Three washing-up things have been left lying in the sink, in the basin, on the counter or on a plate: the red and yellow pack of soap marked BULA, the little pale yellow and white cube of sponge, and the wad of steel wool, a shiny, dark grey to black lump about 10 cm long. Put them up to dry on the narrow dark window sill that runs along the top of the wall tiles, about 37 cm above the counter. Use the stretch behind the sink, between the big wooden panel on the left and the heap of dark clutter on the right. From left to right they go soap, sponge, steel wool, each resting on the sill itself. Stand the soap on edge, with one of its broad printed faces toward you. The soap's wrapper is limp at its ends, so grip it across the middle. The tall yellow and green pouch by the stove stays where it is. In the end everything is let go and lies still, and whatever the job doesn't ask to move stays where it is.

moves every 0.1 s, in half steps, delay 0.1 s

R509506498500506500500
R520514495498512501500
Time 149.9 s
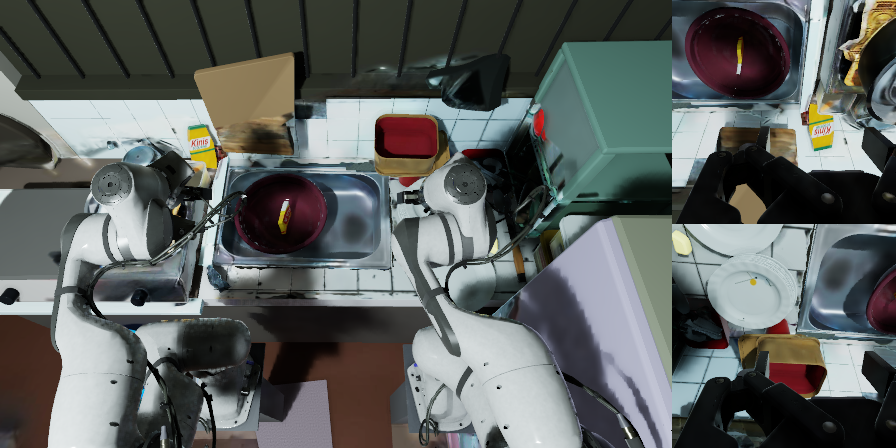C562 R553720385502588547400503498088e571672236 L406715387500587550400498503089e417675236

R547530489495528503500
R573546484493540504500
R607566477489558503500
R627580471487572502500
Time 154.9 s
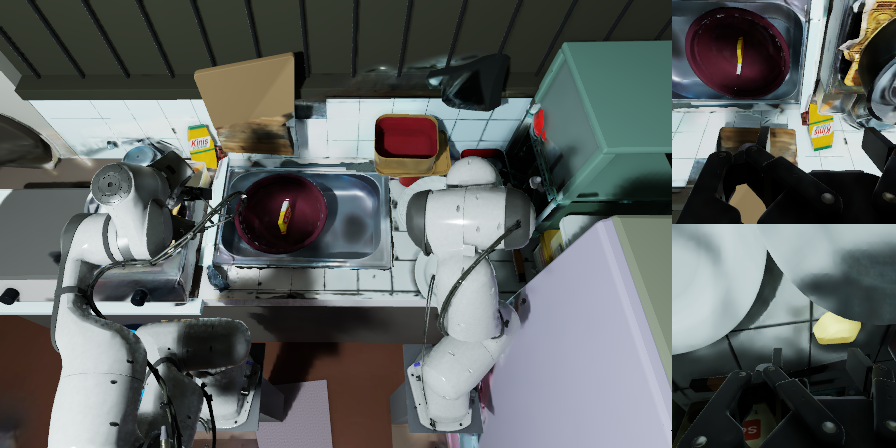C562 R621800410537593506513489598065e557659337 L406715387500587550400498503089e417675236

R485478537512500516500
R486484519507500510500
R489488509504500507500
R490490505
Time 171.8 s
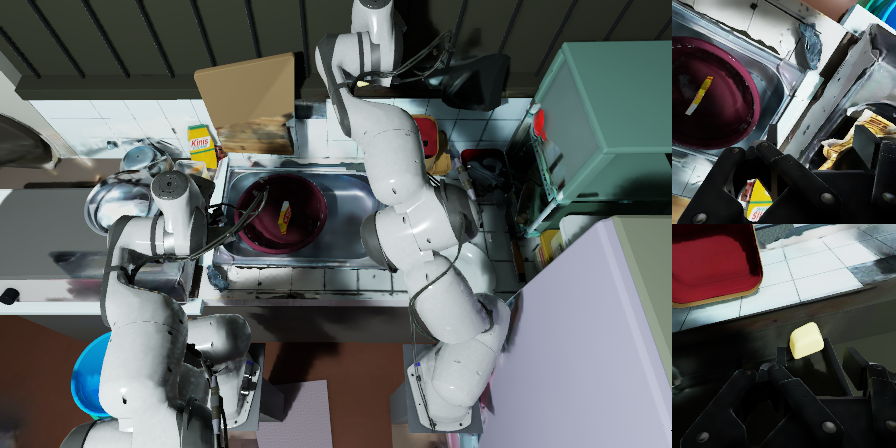C562 R519705480505591541406490533059e534667336 L406755376485598515414495449072e429663252

R526508433500594494500e437518465 L501676475460430493500
R540520420507590490500 L494676477467440492495
R546530407514584487500 L489676480471448493500
R556546394523564486508 L481656486479464494500
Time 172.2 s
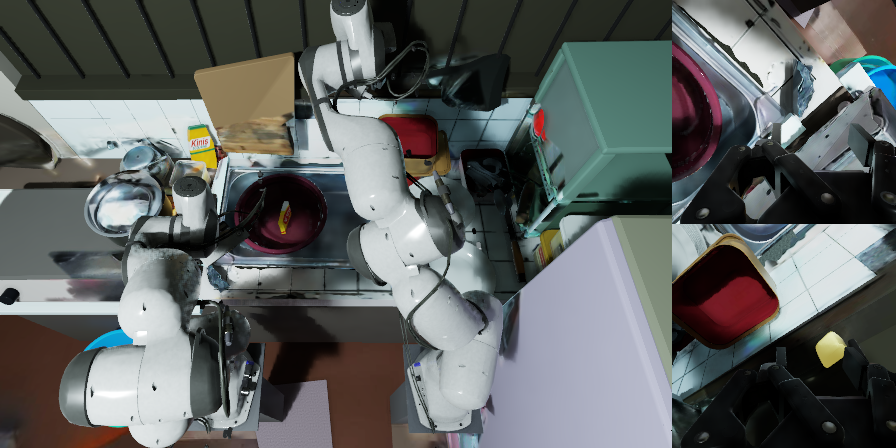C562 R521707469522591537428489569059e526667327 L405779371486599494434486426066e430652275

R564554388529546486508 L476638491487478494500
R574568384534526485509 L476602497492490498500
R581578380534512483500e454504317 L482574499496496499500
R589588376537504480509e452524315 L491542503
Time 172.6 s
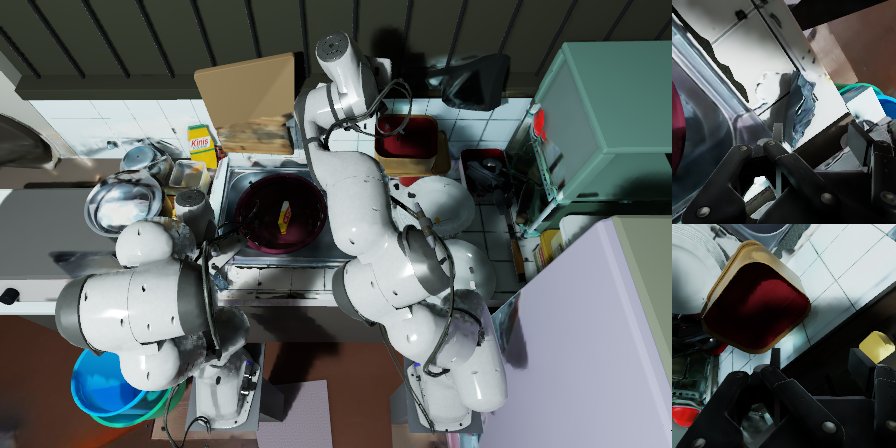C562 R526714455532583546439481577071e520666307 L401797368490599487441483421066e425647297

R597588370542502477506 L496518507
R603586362547500474510 L497504512
R607582354552498472506 L497498512
R603568362550500473508 L497498512
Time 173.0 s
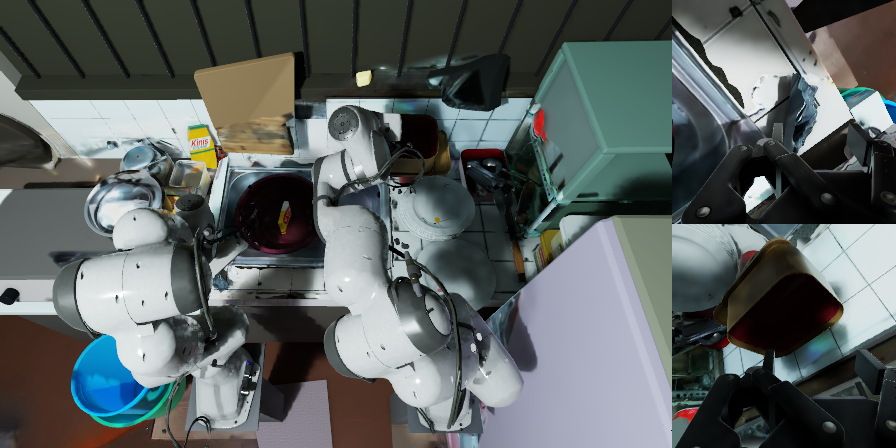C562 R535729439536570562433473569083e515669284 L401800368491599486441483421066e422647302

R601554369547502474500 L497498510
R586528398539504480500 L497498510
R568514426531504486500 L495498509
R547500455521504492500 L495498509
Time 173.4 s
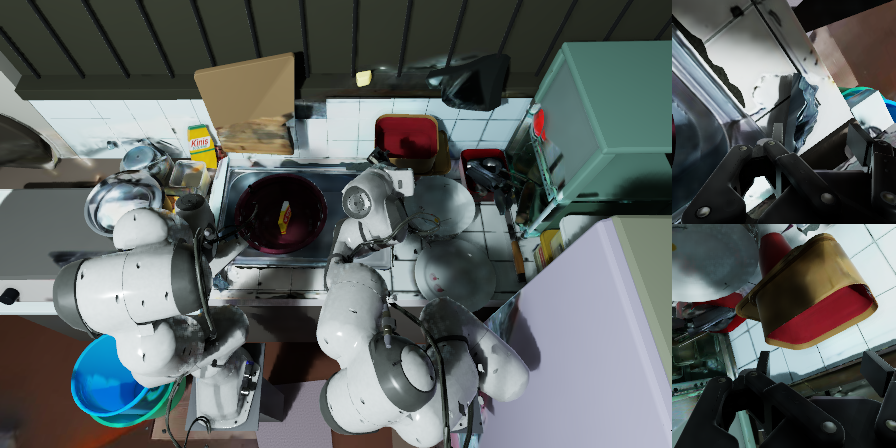C562 R545738424540554574428468562087e512678268 L401800368491599486441483421066e422647302

R530494476514504496500 L495498509
R519494487507504498500 L495498509
R514496489504504501500 L495498509
R511498491504504501500 L498500508
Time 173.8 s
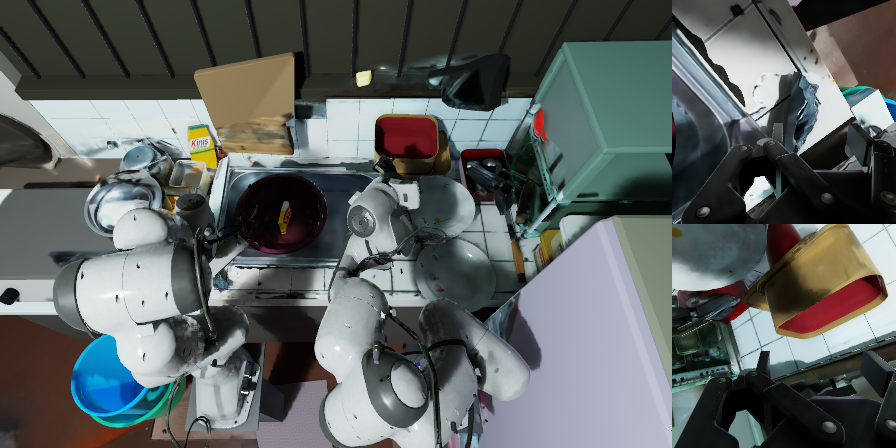C562 R548738422542550576428468561087e511682264 L401799368490599486441483421066e422647302

R511498491504504501500 L499500504
R511498491504504501500
R511498491504504501500
R511498491504504501500
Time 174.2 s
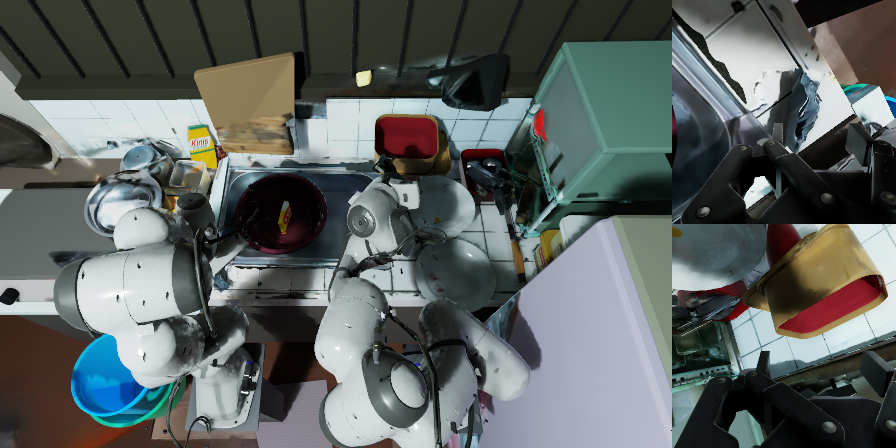C562 R548738422542550576428467561087e510682264 L400799369489599487441483421066e423647302

R509498490
R507498492
R502498494
hold
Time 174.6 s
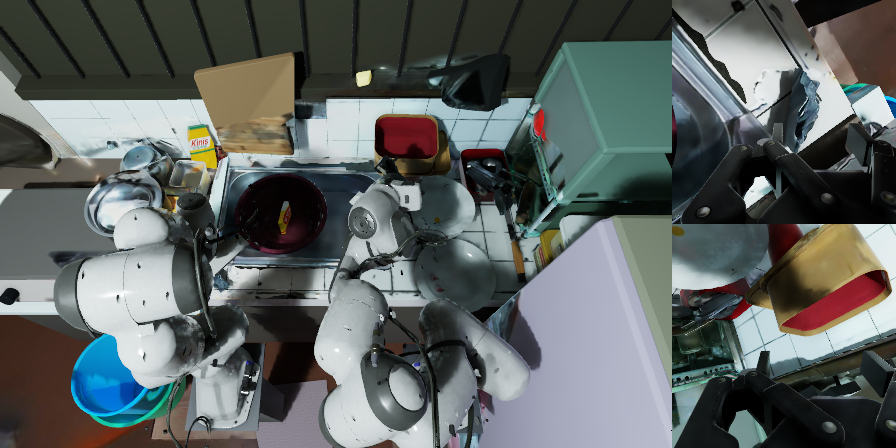C562 R549738421543549576429466562087e510683263 L400799369489599487441483421066e423647302

hold
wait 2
L498512499
L495524496
L493538494
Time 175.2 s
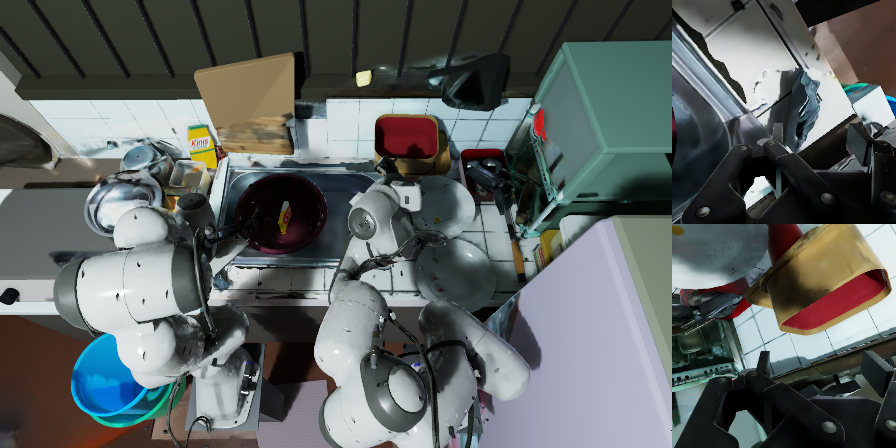C562 R549738421543549576429466561087e510683263 L400800369489599487441483421066e422647304

L495548490
L495554488
L497554489
L497550489
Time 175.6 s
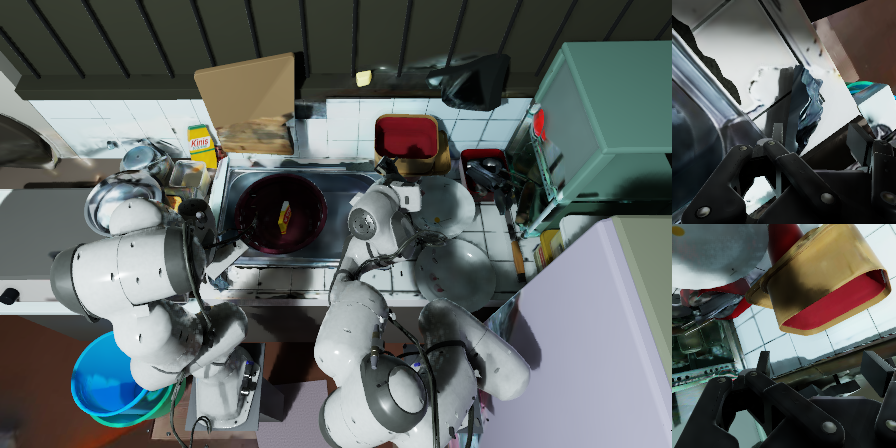C562 R549738420543549576429466561087e510684262 L398806368488598487441483422066e417648311

L498546491
L499536496
L498530499
L496520501
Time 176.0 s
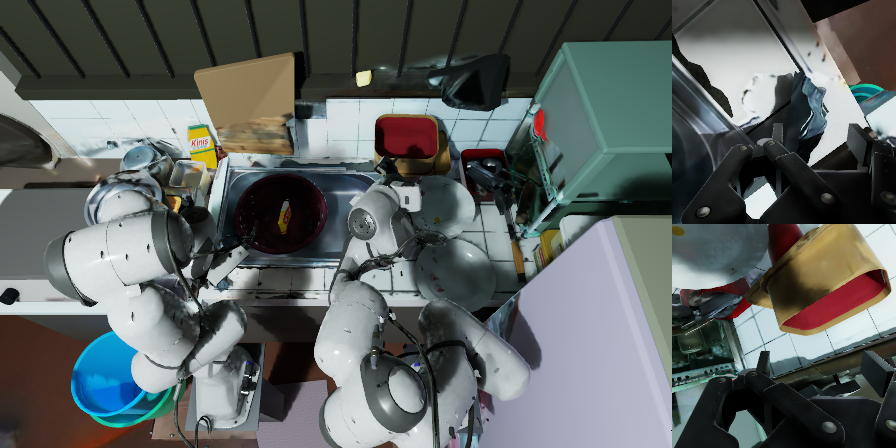C562 R549738420543549576429466561087e510684262 L399812367489599487440483422066e412649318

L494514500
L494508500
L494504500
L494500500500498500460
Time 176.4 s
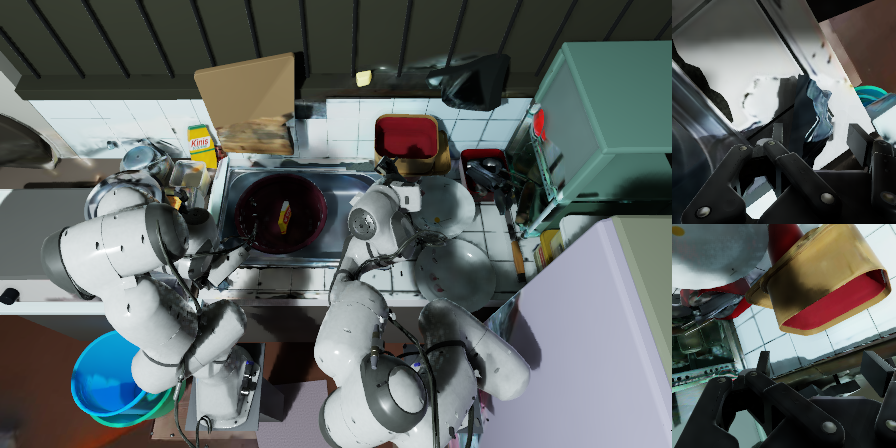C562 R549738420543549576429466561087e510684262 L399814367490599486440483421066e409650321

L494500500500498500460
L494500500500498500460
L494500498500498500460
L494500498500500500460
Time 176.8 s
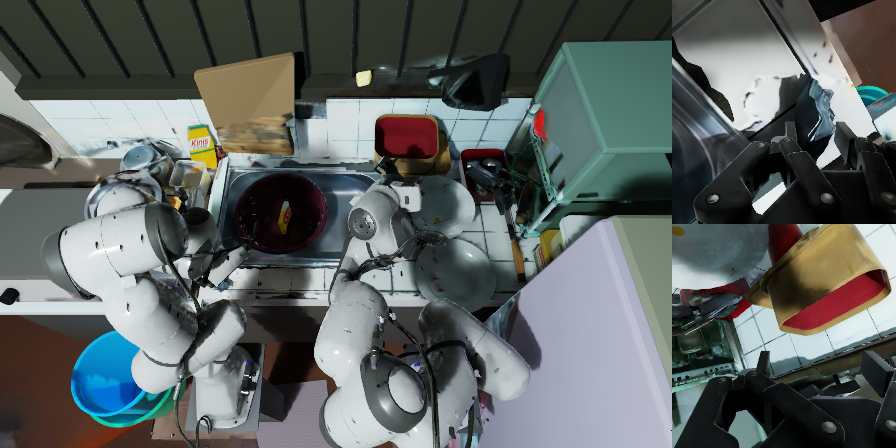C562 R549738420543549576429466561087e510684262 L399814367490599487441483421034e409650321

L494500498500500500466
L492500498500500500469
L492500498500500500469
L492500498500500500469
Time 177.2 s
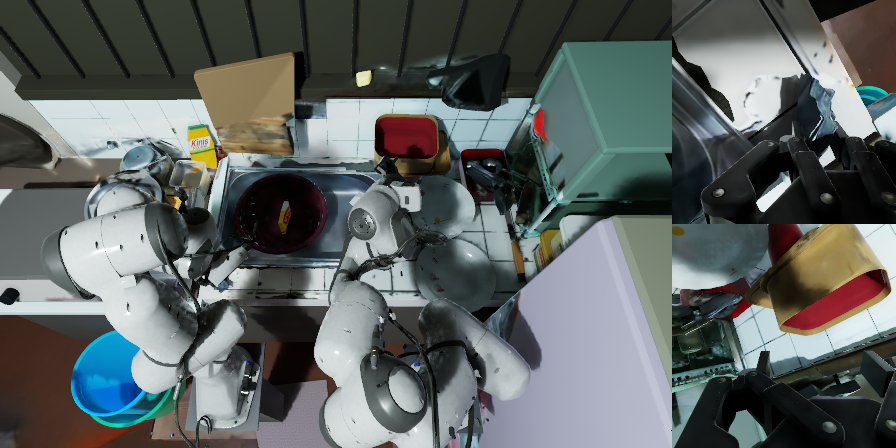C562 R549738420543549576429466561087e510684262 L398814367490599487441483421031e409650321

L494500498
L494500498
L494500498
L496500499
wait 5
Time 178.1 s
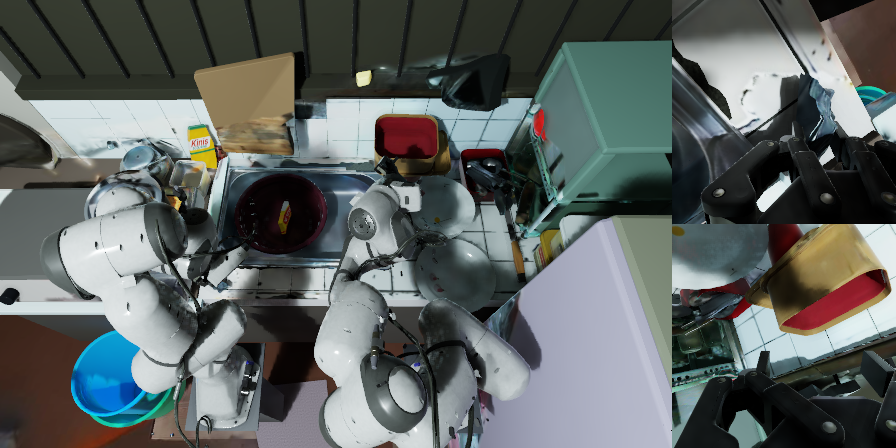C562 R549738420543549576429466561087e510684262 L398814367490599487441483421031e409650321

hold
hold
hold
hold
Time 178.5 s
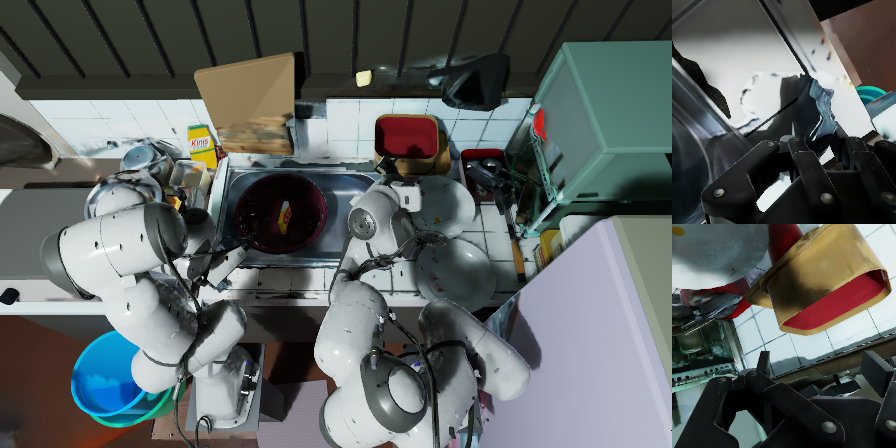C562 R549738420543549576429466561087e510684262 L398814367490599487441483421031e409650321

hold
hold
L502488501
L506476502
L515448506
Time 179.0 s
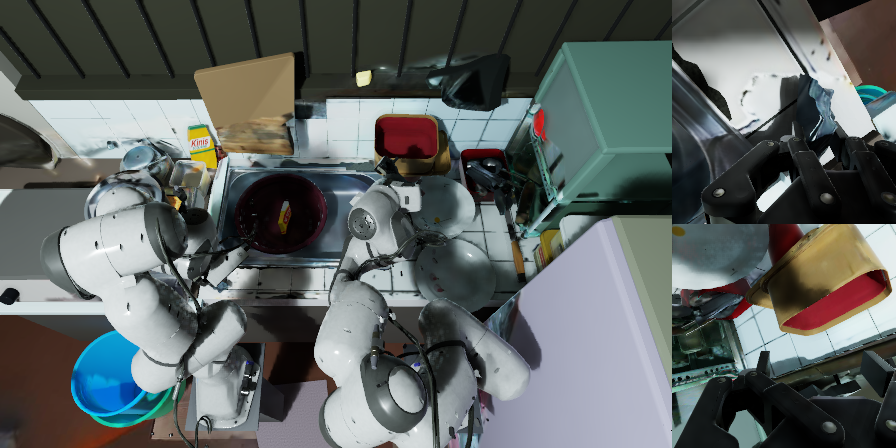C562 R549738420543549576429466562087e510684262 L398814367490599487440484422031e410650320

L522420509
L536378513
L546346514502498507490
L564332529506494502490
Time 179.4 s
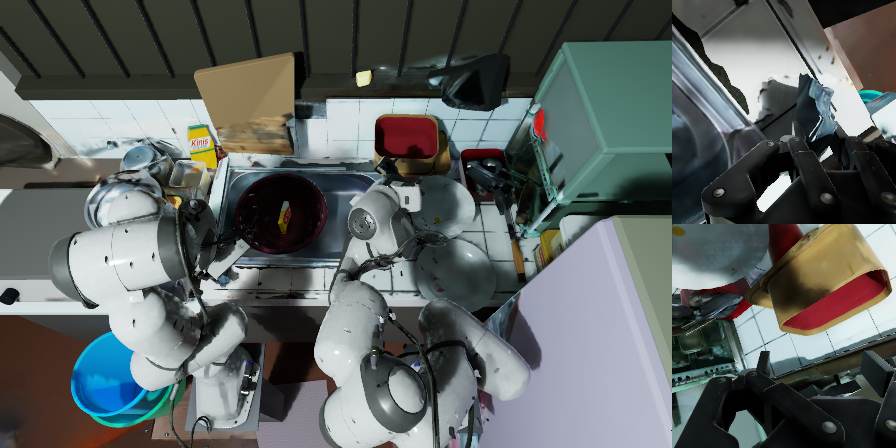C562 R549738420543549576429466562087e510684262 L403804371492599485441483421030e418648309

L579328542509490497490
L597346560513484491490
L608366573513480485490
L617386583514474481490
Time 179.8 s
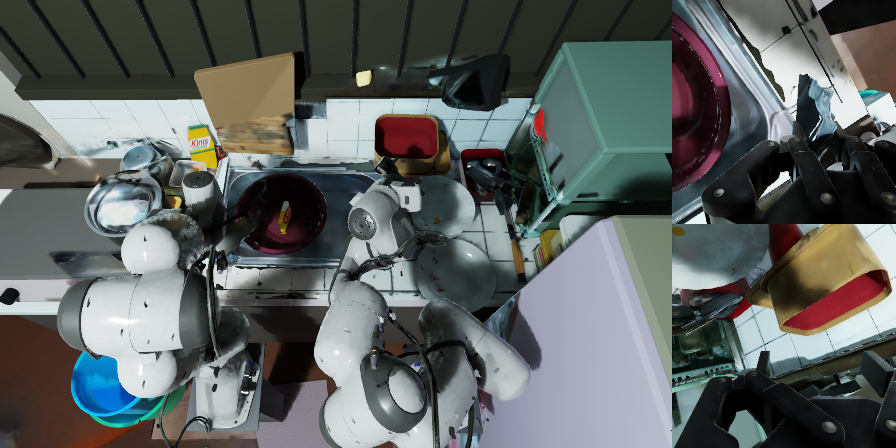C562 R549738420543549576429466562087e510684262 L415781381495600492444491418030e427647290

L622398588513470479490
L627404592511468476490
L629404594509468476490
L631406595508468473490
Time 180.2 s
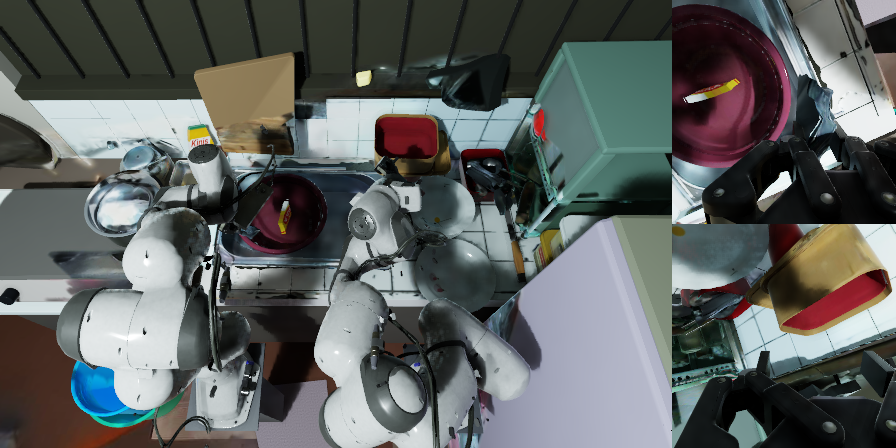C562 R549738420543549576429466562087e510684262 L432765396506600502454505411030e428648287

L632410597508470473490
L636412598506470473490
L638414599506470473490
L642414598507470471490
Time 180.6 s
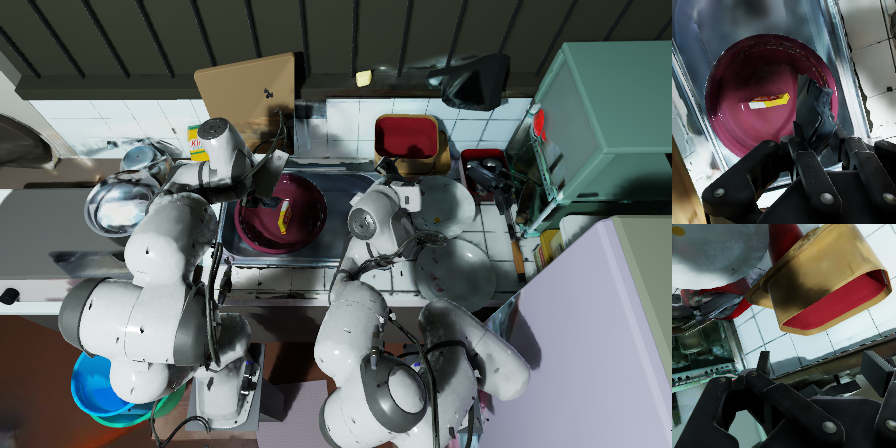C562 R549738420543549576429466562087e510684262 L450751410517598511467516407030e427647291

L644414599507470471490
L646416599507470469490
L647416602507470469490
L650418600506470466490
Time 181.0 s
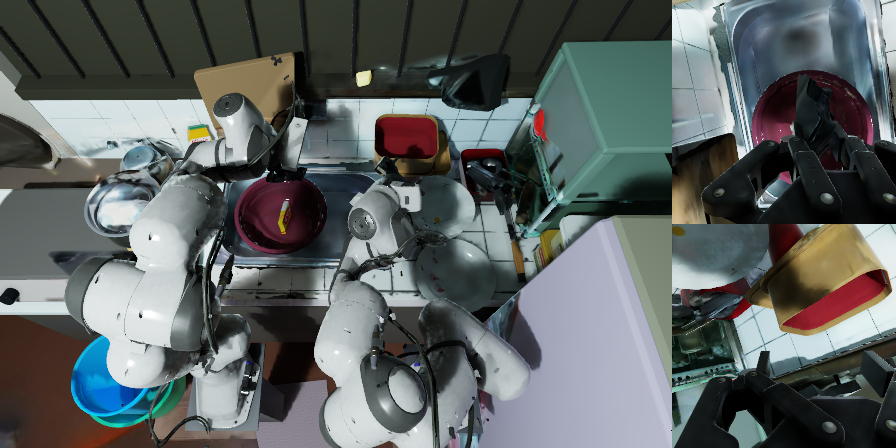C562 R549738420543549576429466562087e510684262 L469738424527594520482526405030e427647298

L652420599506470466490
L657420596504472464490
L660422593504472464490
L663422592503474461490
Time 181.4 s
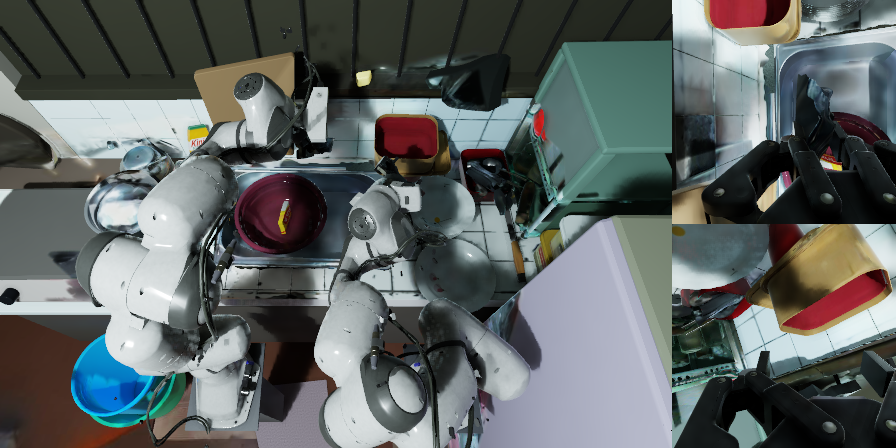C562 R549738420543549576429466562087e510684262 L490726438537588530499533405030e427648308

L661424589502474463490
L661424589502474463490
L661424591502474463490
L659426599502476465490
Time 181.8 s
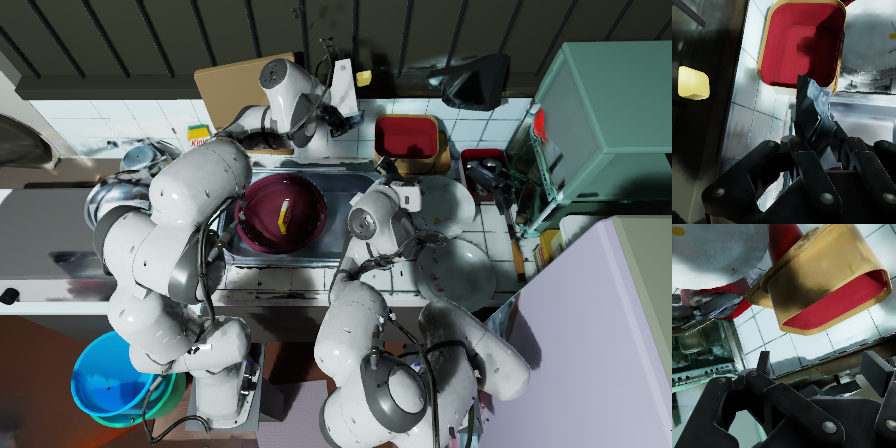C562 R549738420543549576429466562087e510684262 L512715449547579539516535408030e428651321

L654430606502478465490
L627452614500484473490
L598472621500488479490
L564488608498492487490
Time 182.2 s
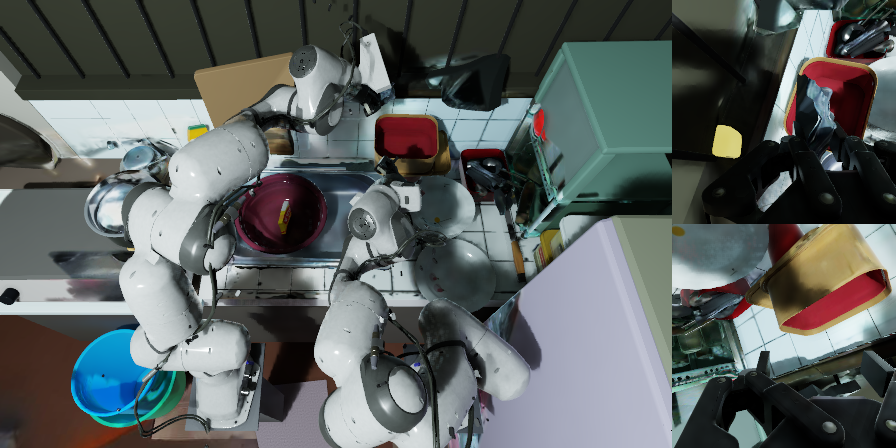C562 R549738420543549576429466562087e510684262 L531707462553572544528535410030e431657335

L542494590497494491490
L527492558496496493490
L518486532497498495490
L511482514
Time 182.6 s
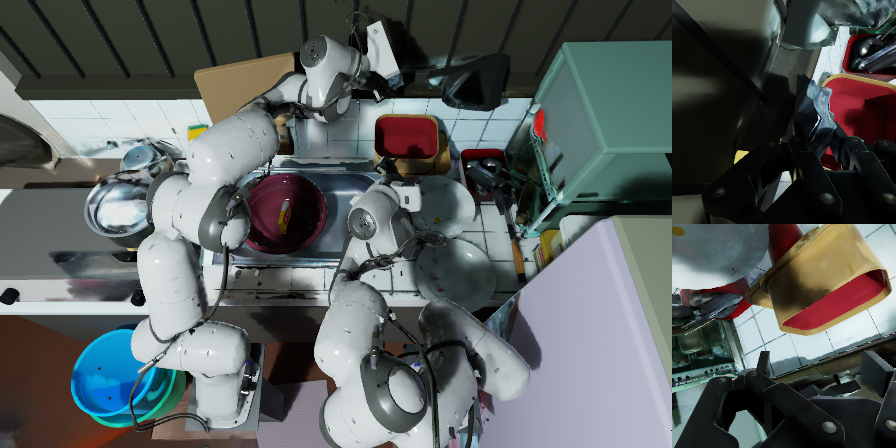C562 R549738420543549576429466562087e510684262 L536709473555570545530534411030e434664345

L507482504
L504484499
L504486499
L502488499
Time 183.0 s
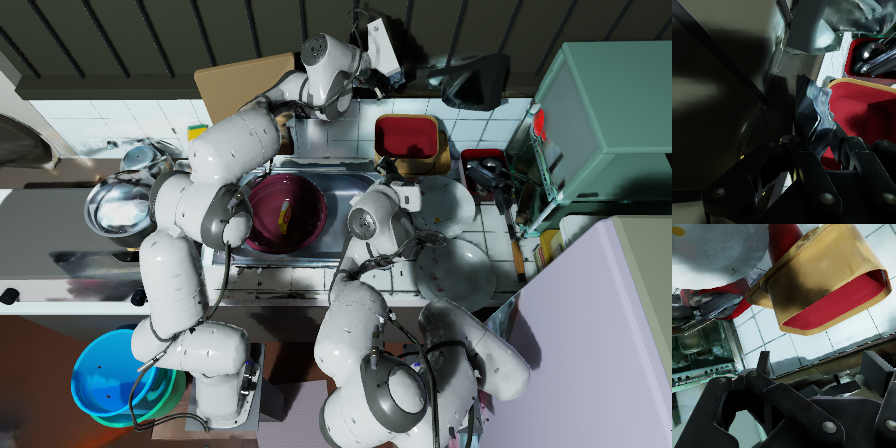C562 R549738420543549576429466562087e510684262 L536708473555569546530534411030e435665346

L502488501
L502490501
L502490501
L502490501
L502490501
L502490501
L502490501
L502494501
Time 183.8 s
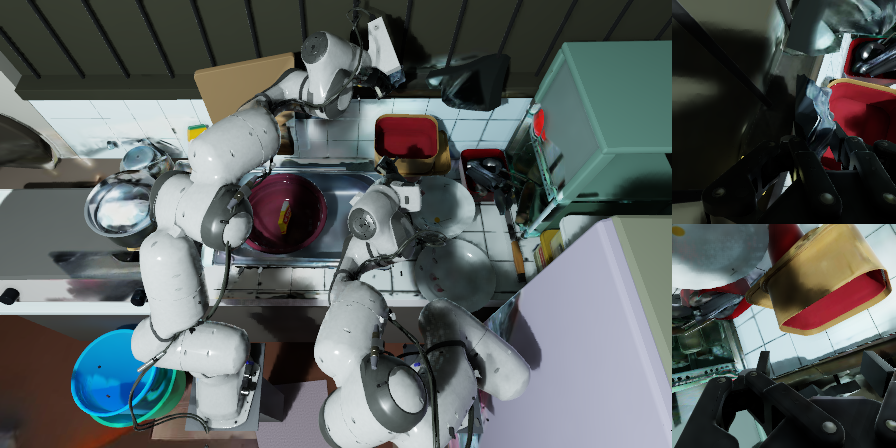C562 R549738420543549576429466562087e510684262 L536707473555570545531534411030e435665346

hold
hold
hold
hold
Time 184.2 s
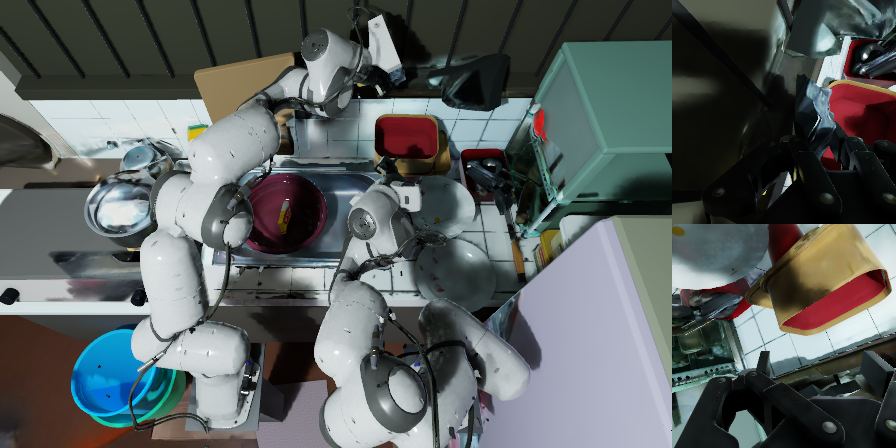C562 R549738420543549576429466562087e510684262 L537706473555570545531533411030e435665347

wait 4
L502502513
L507506527
L508510542
L514512552
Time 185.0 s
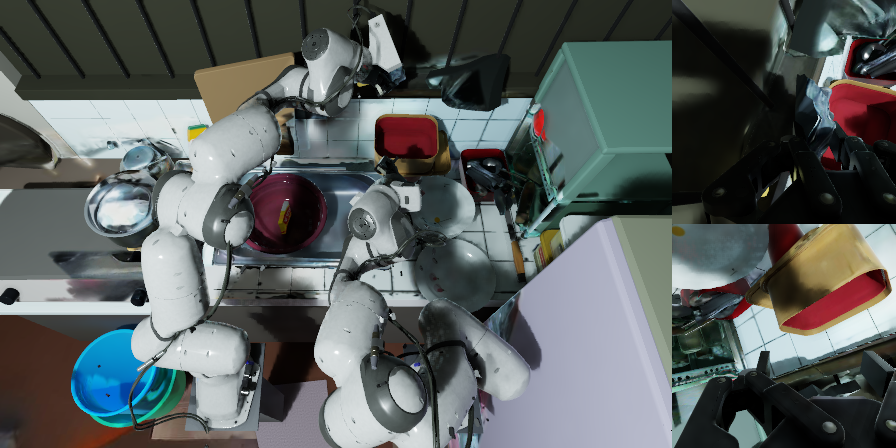C562 R549738420543549576429466562087e510684262 L537707475555570545531533411030e436667349

L516514559
L519512564
L519512564
L519514562
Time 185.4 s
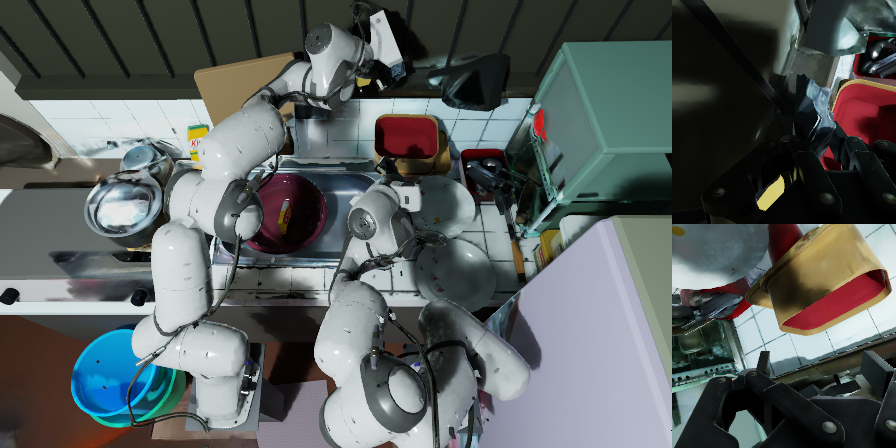C562 R549738420543549576429466562087e510684262 L538709483554571545531533411030e439673354

L517522549
L514528537
L510530524
L506528514
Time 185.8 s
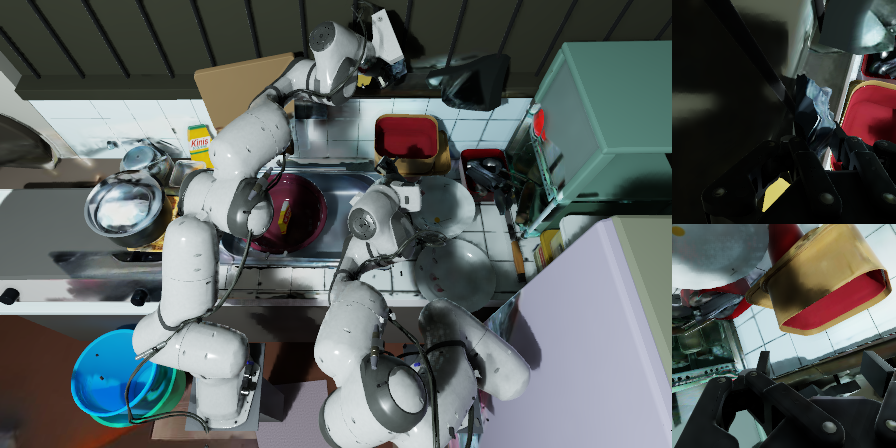C562 R549738420543549576429466562087e510684262 L540714488555571544531532411030e442680359

L503518509
L502512507
L502506507
L502508507
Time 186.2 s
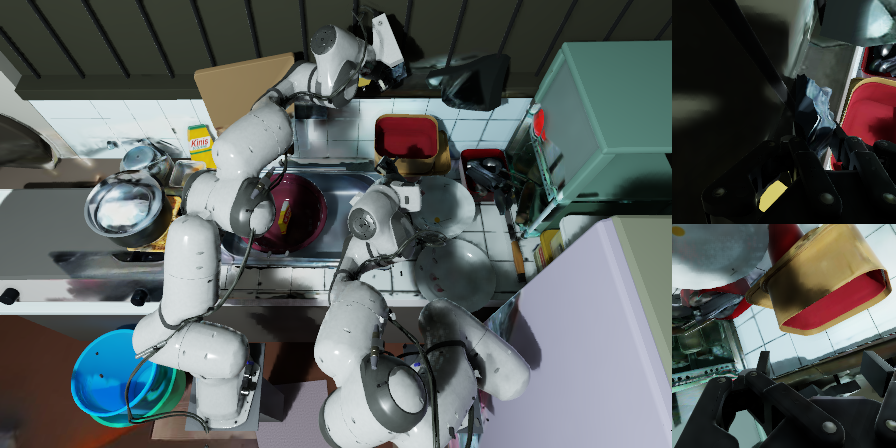C562 R549738420543549576429466562087e510684262 L540717489555571544532531410030e442681360

L500508506
L500508506
L500508506
L500508506
L500508506
L501508504
L499508502
L498508499
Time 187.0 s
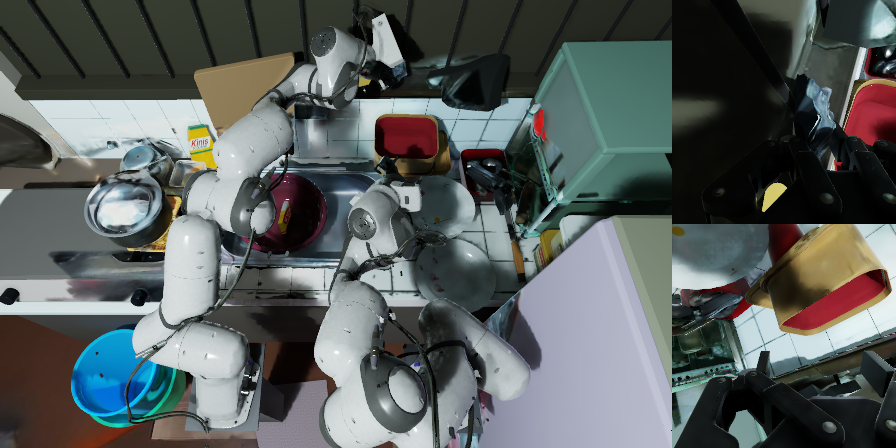C562 R549738420543549576429466562087e510684262 L540717490555570545532533411030e442682360

L499508498
L499508498
L499508498
L499506498
L499506498
L499506498498500501517
L499506498498500501517
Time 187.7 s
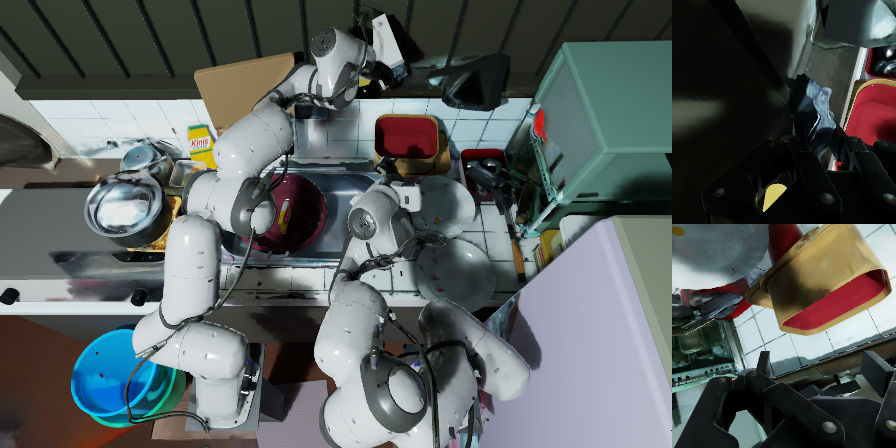C562 R549738420543549576429466562087e510684262 L540717490555570546531533411030e442682360

L497506497498500501517
L499504498498500499510
L499494496
L499488496
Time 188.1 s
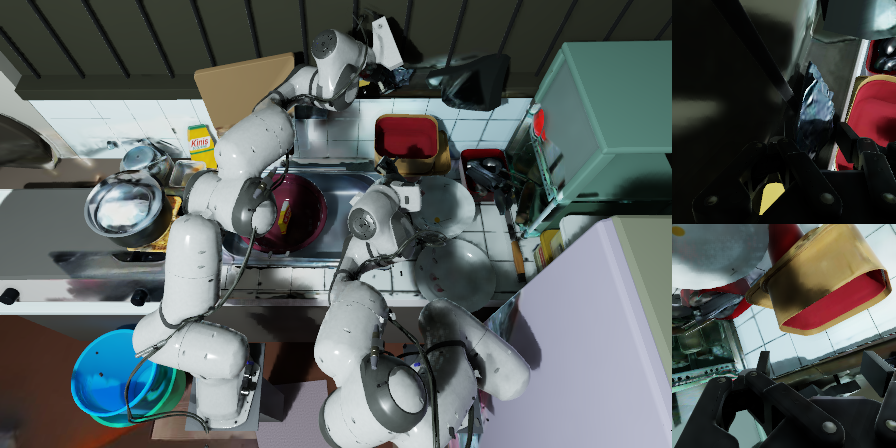C562 R549738420543549576429466562087e510684262 L540720490554571545531533411047e443682361

L499486496
L499486496
L499486496
L500486494
L500486494
L500488494
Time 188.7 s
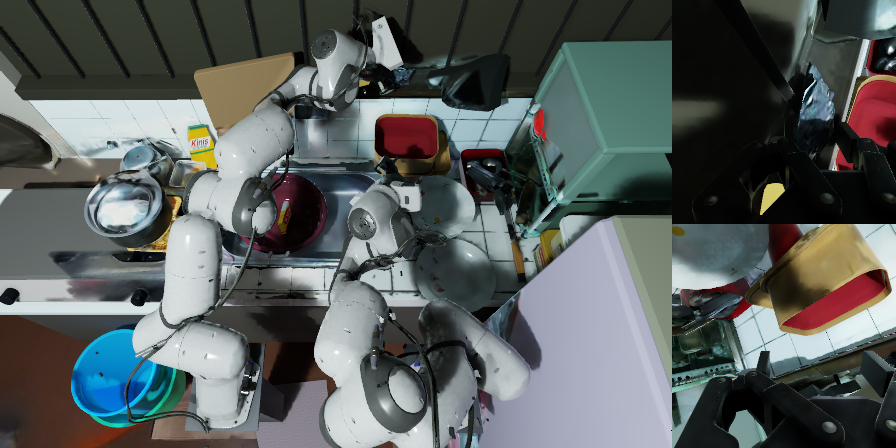C562 R549738420543549576429466562087e510684262 L540719490555570545531533411047e443682361

L498486491
L495486490
L490478485
L483472480
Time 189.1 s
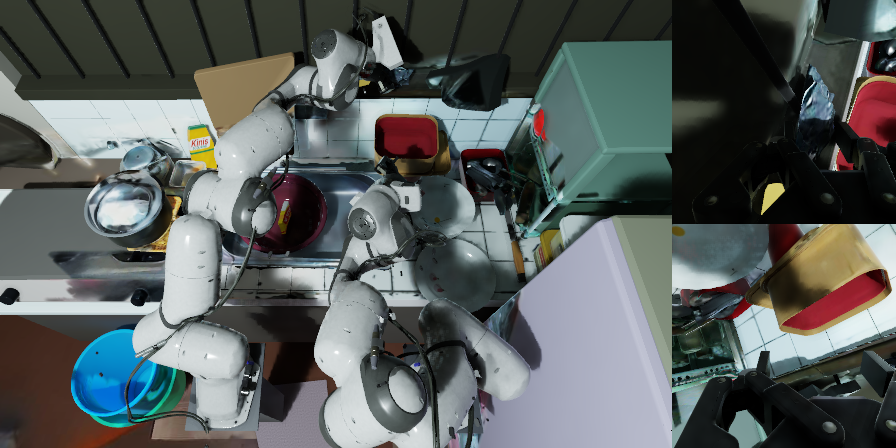C562 R549738420543549576429466562087e510684262 L540718490555570546531533411047e442681360

L462448460
L441430439
L429430394
L425442353497502503500
